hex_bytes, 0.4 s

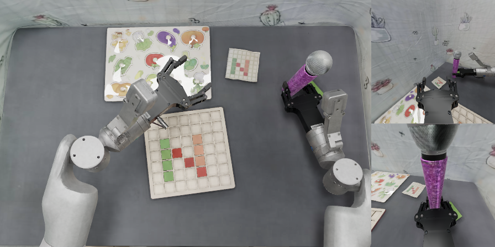R 271 795 242, -24 32 92, 97 0 26, 36. L 8 626 215, 74 12 66, 66 2 -75, 70. Camera 852, -1 98 18, 100 1 0

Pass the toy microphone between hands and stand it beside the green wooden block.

7F17FE7FA8008008003DF800800800800800800000
